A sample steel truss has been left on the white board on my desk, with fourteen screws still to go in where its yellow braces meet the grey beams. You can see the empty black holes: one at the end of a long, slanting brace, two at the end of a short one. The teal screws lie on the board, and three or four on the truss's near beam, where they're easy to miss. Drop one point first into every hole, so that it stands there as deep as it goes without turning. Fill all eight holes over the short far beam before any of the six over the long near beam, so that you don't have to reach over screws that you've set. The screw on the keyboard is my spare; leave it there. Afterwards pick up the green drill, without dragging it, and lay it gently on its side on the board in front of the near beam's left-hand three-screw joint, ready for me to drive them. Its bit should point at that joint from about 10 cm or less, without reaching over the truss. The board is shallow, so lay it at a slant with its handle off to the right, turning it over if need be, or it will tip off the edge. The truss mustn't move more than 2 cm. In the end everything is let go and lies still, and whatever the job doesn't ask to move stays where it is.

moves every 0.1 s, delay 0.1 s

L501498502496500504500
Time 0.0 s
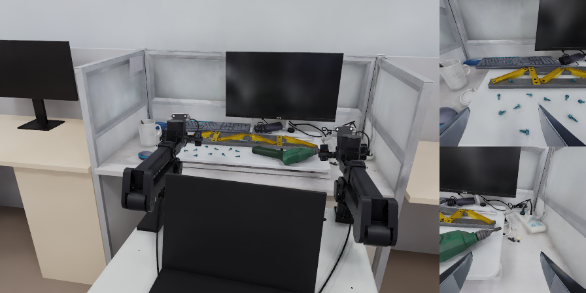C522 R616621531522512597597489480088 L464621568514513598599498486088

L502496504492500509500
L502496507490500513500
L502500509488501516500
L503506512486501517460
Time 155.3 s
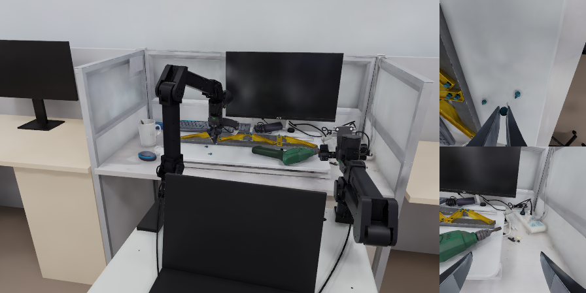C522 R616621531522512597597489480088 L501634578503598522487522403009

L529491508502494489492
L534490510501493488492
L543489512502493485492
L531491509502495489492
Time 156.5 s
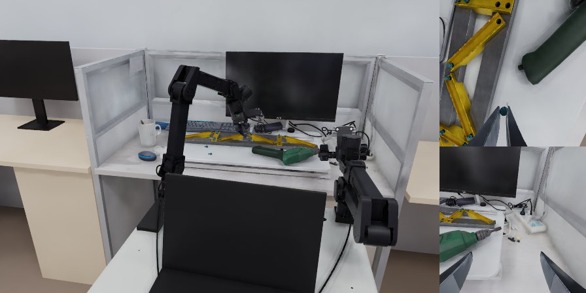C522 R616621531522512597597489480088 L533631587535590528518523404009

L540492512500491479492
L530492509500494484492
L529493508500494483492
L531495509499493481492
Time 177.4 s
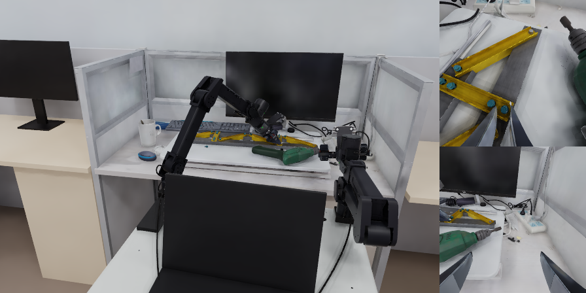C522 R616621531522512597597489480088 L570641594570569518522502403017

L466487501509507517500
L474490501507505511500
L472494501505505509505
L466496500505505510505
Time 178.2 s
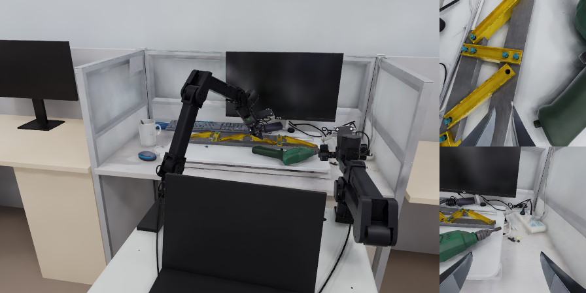C522 R616621531522512597597489480088 L549636595552583520506519402021

L460498499505507512500
L470498501504504508500
L471500499503506509500
L467501497503507511500
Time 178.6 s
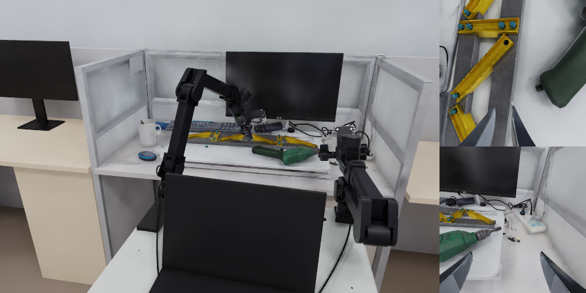C522 R616621531522512597597489480088 L537636595544587520497524403021

L462501498504507513500
L460502499504508514500
L459503499504510515500
L468502498503508512500
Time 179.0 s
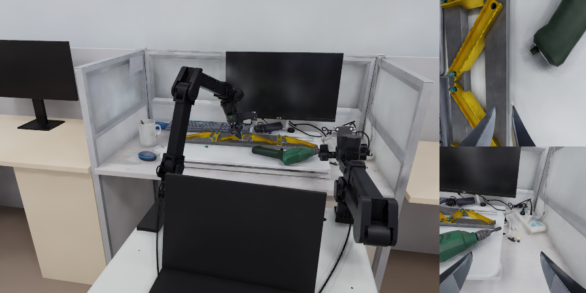C522 R616621531522512597597489480088 L523636596532592521484527405021

L468502498503508514500
L466503498503510516500
L463504497502512519500
L463504498502512520500
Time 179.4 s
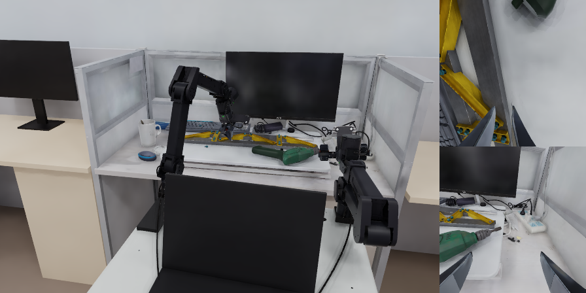C522 R616621531522512597597489480088 L512637596518596522469527409021

L467503498501512520500
L469503498501512519500
L472503498500512519500
L474503498499513520500
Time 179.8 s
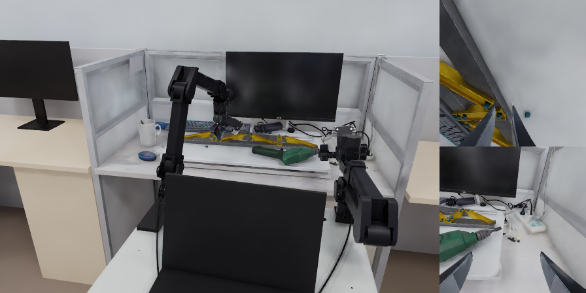C522 R616621531522512597597489480088 L501638596499597523451520415021

L477504498498513520500
L479505498497512520500
L481504498497510517500
L484504497497508514500
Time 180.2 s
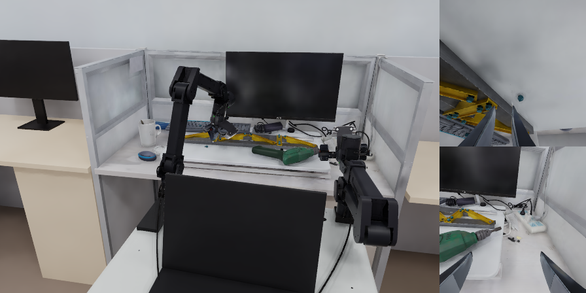C522 R616621531522512597597489480088 L494640596481596523436506423021

L488502497498506509500
L490502497499503505500
L490503497499501503500
L490502499
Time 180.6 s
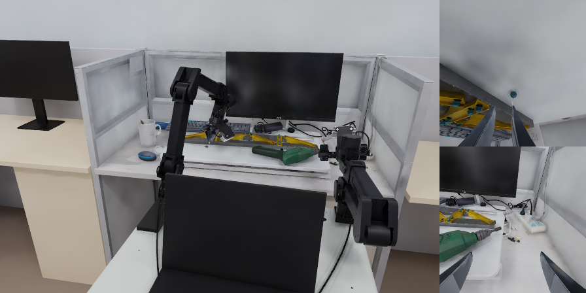C522 R616621531522512597597489480088 L491642596476595522432500427021

L490501500
L490501499
L492501498
L495499498
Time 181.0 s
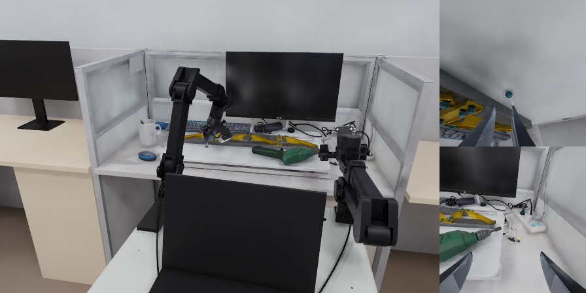C522 R616621531522512597597489480088 L489642596476594522432500426021

L497499498
L497499498
L497499498
L497499498
L497499498
L498500498
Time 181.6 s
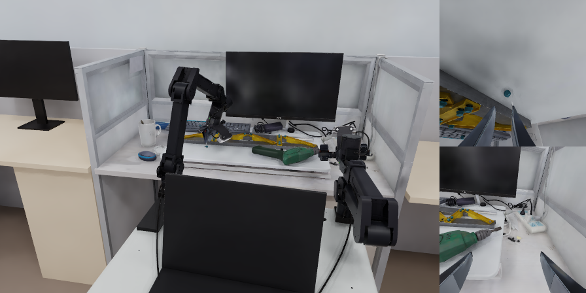C522 R616621531522512597597489480088 L488642596475594523432500427021

hold
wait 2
L500507500
L500513500
L500515501
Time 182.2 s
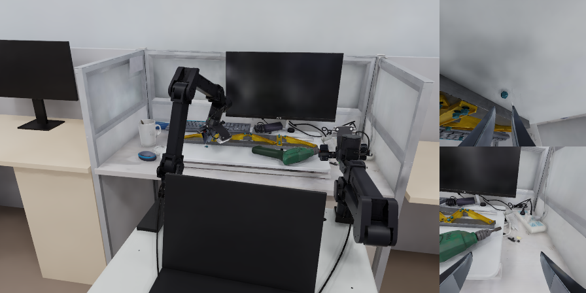C522 R616621531522512597597489480088 L488643595475594522432499427021

L501515502
L501512502
L501509502
L501506502
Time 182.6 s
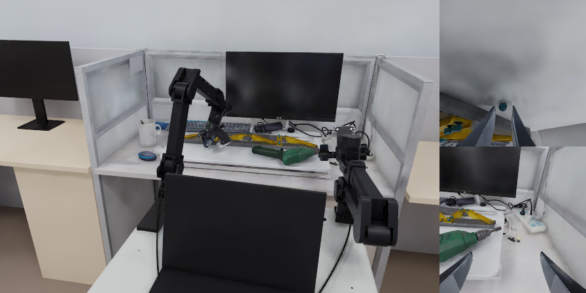C522 R616621531522512597597489480088 L488648595475594523432500427021

L501505502
L500504501
L500503501
L500503501500500500479
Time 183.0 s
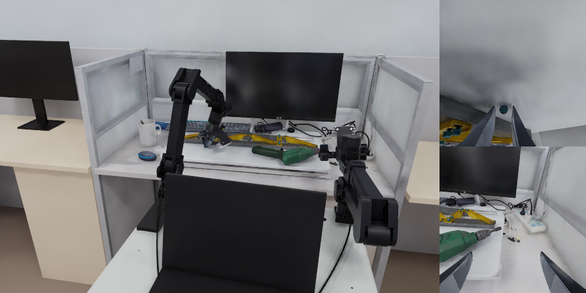C522 R616621531522512597597489480088 L488648595475594523432500427021

L501503501500500500479
L501502500500500500490
L501502500500500500492
L500502500500500500492
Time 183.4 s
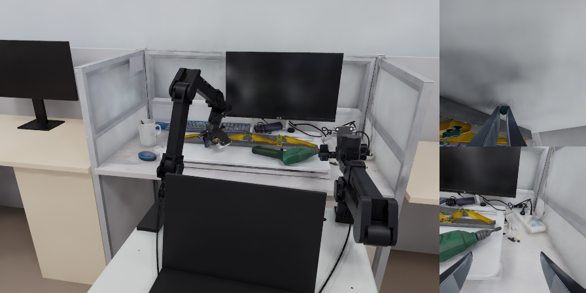C522 R616621531522512597597489480088 L488648596475594523432500426009

L500502500500500500492
L505496500500497494492
L508490500500495489492
L521484500500492483492
L533478499500491480492
L526483499500493486492
L527486497499494488492
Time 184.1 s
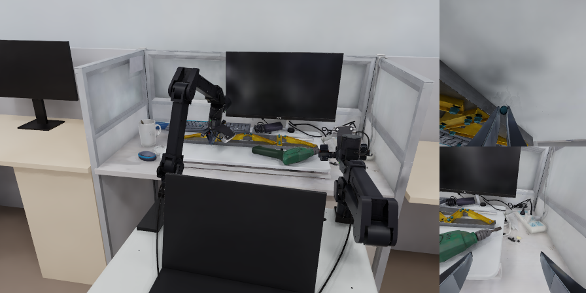C522 R616621531522512597597489480088 L495644596490597521440511421009

L531487497498493488492
L540486498498493486492
L528491497498495490492
L528492497498494490492
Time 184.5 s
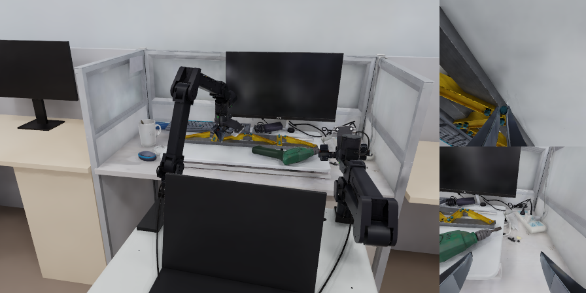C522 R616621531522512597597489480088 L507640596503598520448519416009

L533491497497493488492
L540489498497493486492
L542490497496492484492
L542491498496491483492
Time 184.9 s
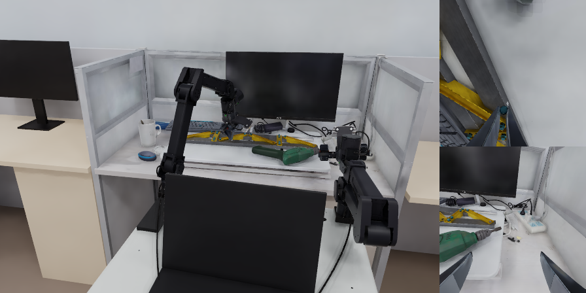C522 R616621531522512597597489480088 L519638596515597517459522412009

L533492499497492486492
L534491500496492484492
L537491500495491482492
L540491500494490479492
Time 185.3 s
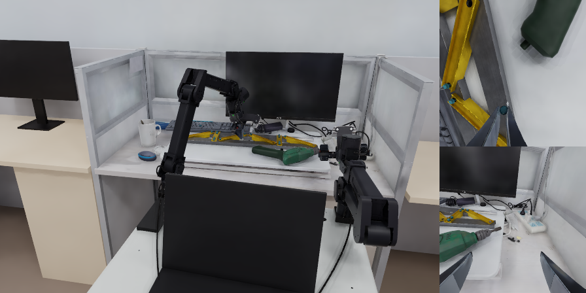C522 R616621531522512597597489480088 L529637596528595515471524407009

L540491499493490478492
L536491500492490478492
L533493499491491479492
L530494499491491479492
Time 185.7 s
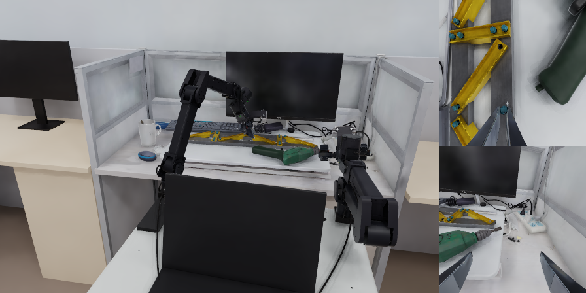C522 R616621531522512597597489480088 L543636597550586512490519402009

L528494499491492478492
L525493500490492478492
L523492500490493478492
L521493501491494482492
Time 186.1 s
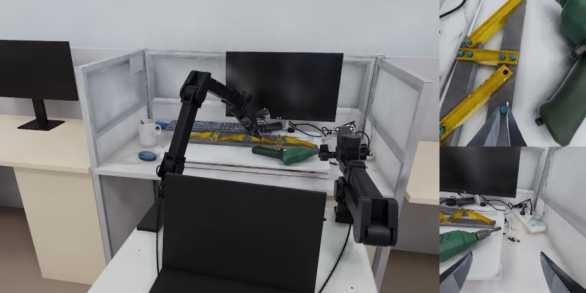C522 R616621531522512597597489480088 L551636596568573509504508400009

L519493501493496485492
L513493500495498490492
L511493499498499494492
L510494499499500496492
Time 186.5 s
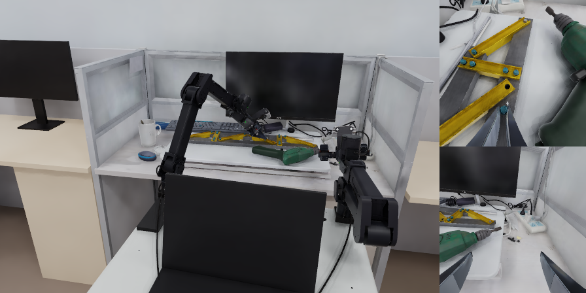C522 R616621531522512597597489480088 L555636597575565508510500401009

L511495498
L511495499
L511494500
L509494501
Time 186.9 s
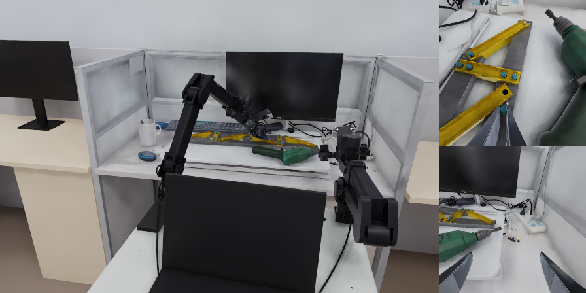C522 R616621531522512597597489480088 L558638596576565507510499401009

L506494501
L504493501
L504492501
L503492501
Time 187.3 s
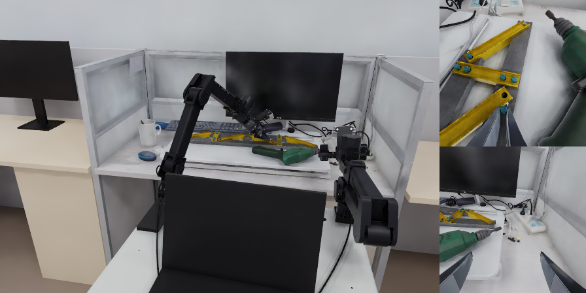C522 R616621531522512597597489480088 L559638596576565507510499401009

L503494500
L501495500
L501496500
L501497500
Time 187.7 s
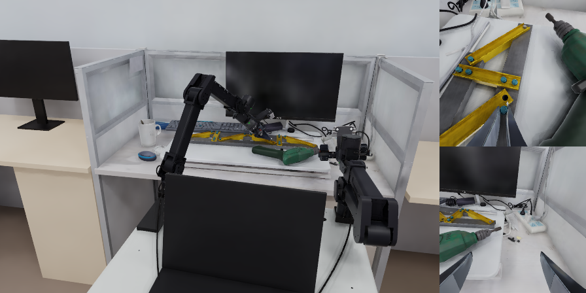C522 R616621531522512597597489480088 L559637596576564507510499401009

L501497499
L500497499
L500498499
hold
hold
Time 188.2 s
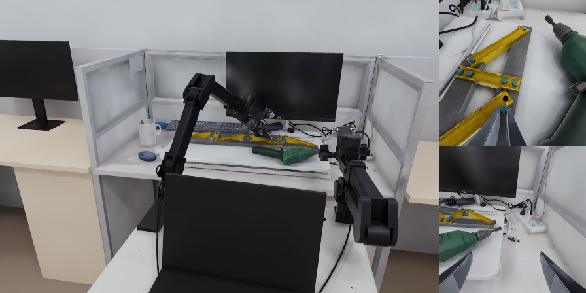C522 R616621531522512597597489480088 L560636596577564507510500400009

hold
L503501501
L506501502
L508502503
L507506502
L506508502
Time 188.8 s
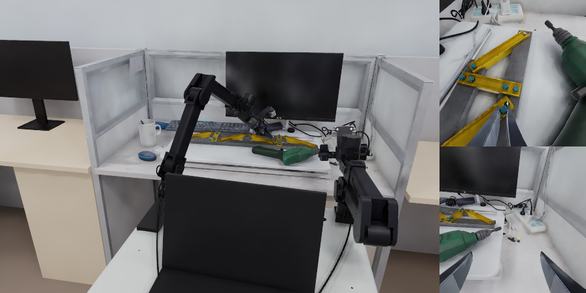C522 R616621531522512597597489480088 L562635597578563507509500400009

L506507501
L504507501
L502509501
L500512502
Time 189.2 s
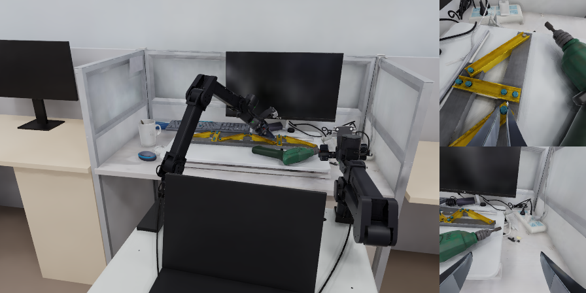C522 R616621531522512597597489480088 L564636597578562507509500400009

L500513502
L500514502
L499513501
L499513501
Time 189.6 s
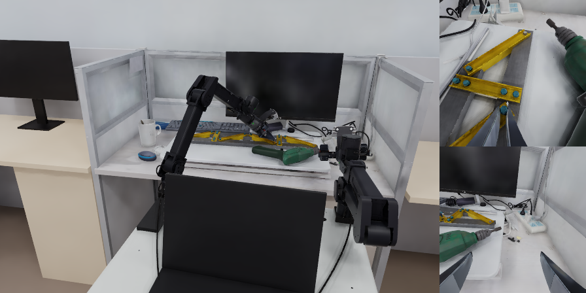C522 R616621531522512597597489480088 L564638597578562507509500400009

L499513502
L499511502
L499509501
L499507501
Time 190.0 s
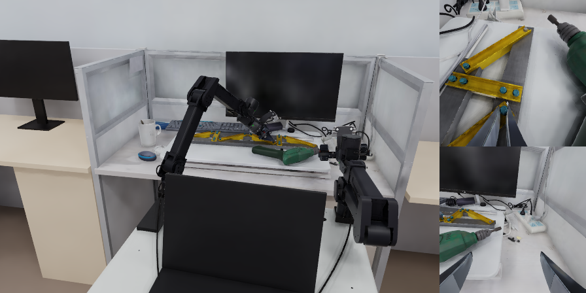C522 R616621531522512597597489480088 L564640597578562507509500400009

L499507501
L498507501
L498507501
L499505501
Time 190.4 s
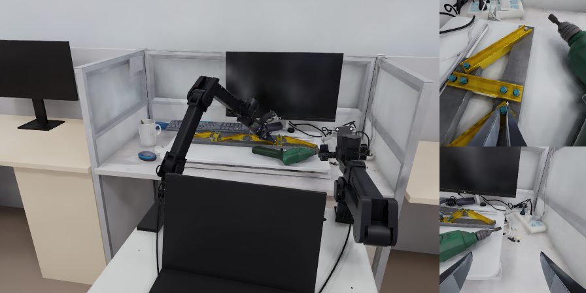C522 R616621531522512597597489480088 L564641597577563507509500400009

L499503501
L499502501
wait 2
L499501501500500501514
L499500501500500501508
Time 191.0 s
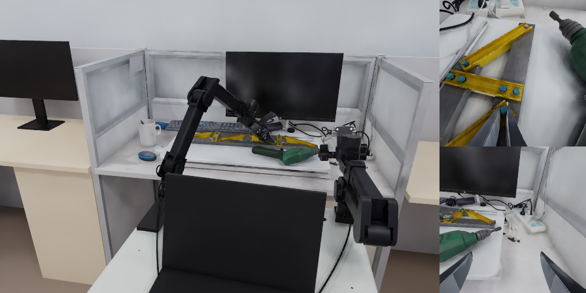C522 R616621531522512597597489480088 L564641597577563507509499400010

L499500500500500500505
hold
hold
hold
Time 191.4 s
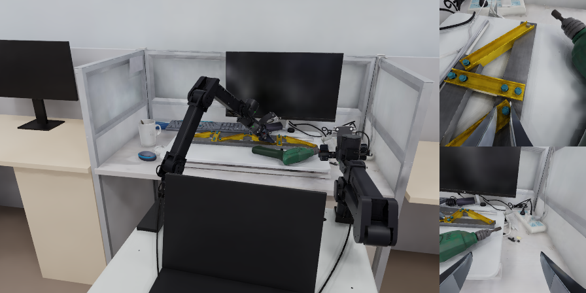C522 R616621531522512597597489480088 L564641598577564508510500401017

hold
hold
hold
hold
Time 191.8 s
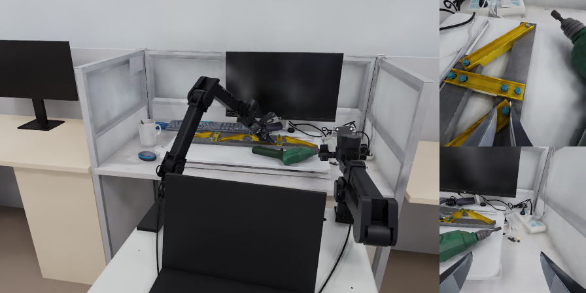C522 R616621531522512597597489480088 L564641598577563507510500400017

L499494499496497498500
L497489498492495495500
L492482497488492492500
L490475496486490489500
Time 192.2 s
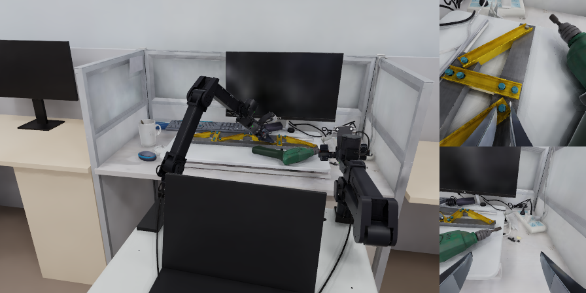C522 R616621531522512597597489480088 L562640596579562505514490402017

R497497503496501504500 L485469496486490488500
R493494505492502508500 L483468494485490488500
R487494510488504513500 L479469492484491488500
R483498513485505515500 L476471490484491489500
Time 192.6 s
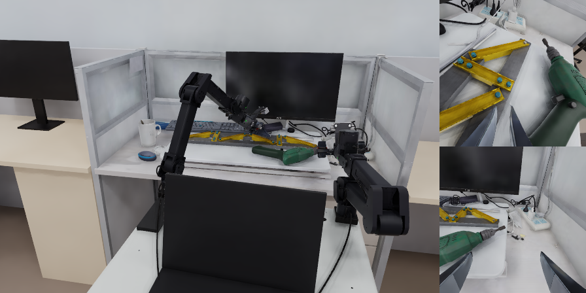C522 R612619533519523595598496481088 L555631593585553504525468409017

R479501516484507516500 L476474490484492489500
R477502517485508516500 L478475491484492489500
R476505517485509515500 L480478492484493489540
R476505516484509515500 L481480492484493489540
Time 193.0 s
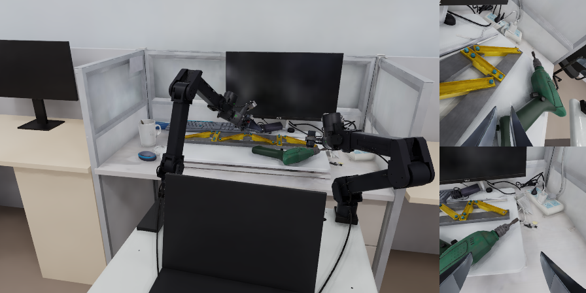C522 R602619541519546587596509475088 L545624589590543503529446421029

R478506514484510515500 L482482492484494489540
R479507513484511514500 L483483493483494489539
R482508511483511513500 L484484494483495489527
R483508509483511513500 L485486494483495489512
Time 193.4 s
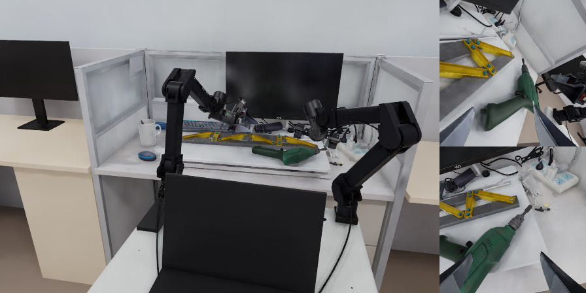C522 R593621547518566573590519461088 L537620585594533502528426439085

R484508507483511512500 L486487494483496489500
R485509505482512512500 L487488495483496489500
R487508504482512511500 L488488496483497490500
R488508503482512510500 L488489496482497490500
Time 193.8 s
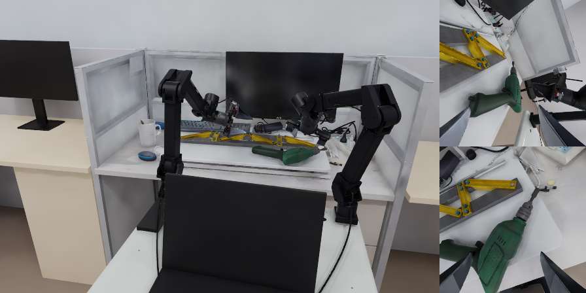C522 R586623552515582555581522445088 L532618582597522501521411461086

R490508501482513509500 L489490496482498490500
R491508500481514508500 L490492497482498490500
R492508499481514507500 L490492497483498490500
R494507498482513506500 L492494498484499491500
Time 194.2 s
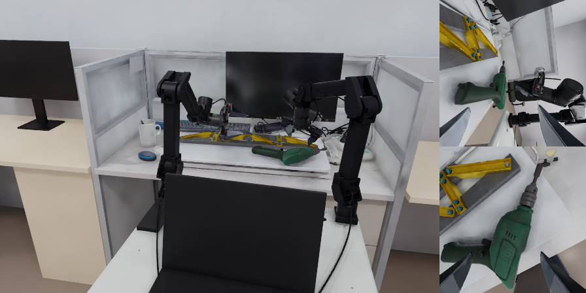C522 R582625554513592537570518431088 L528617580599513501513403482086

R498505495487509504500 L495495500489500494500
R498504495488508503500 L496497500490500494500
R497504496486509503500 L495498499489499494500
R497505496487509503500 L495499500489499494500
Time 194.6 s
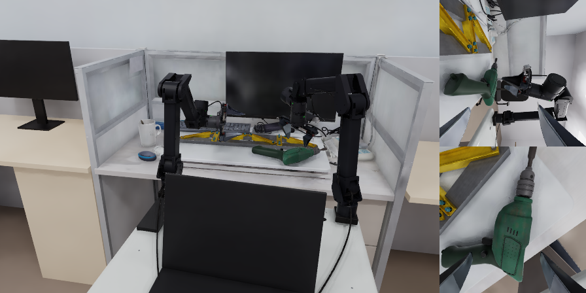C522 R579626556510598519559510420088 L526617579600504500504400501086

R499505495487509502500 L495497501490499494500
R498504495488508501500 L495499501491499495500
R499503495491506501500 L496499501494499496500
R501501493494503500500 L498498502498500498500
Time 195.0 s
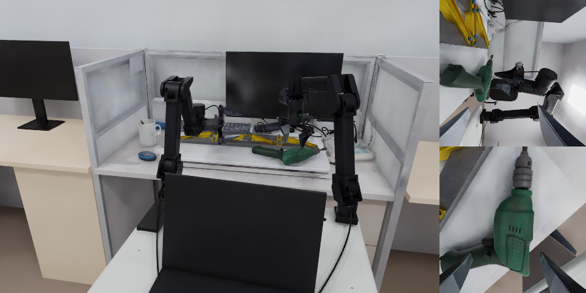C522 R578628556508600506551501414088 L524617578600499500499401514086

R502499494497501499500 L500498503
R503500495 L500498503
R503500495 L500499503
R503500495 L500499503
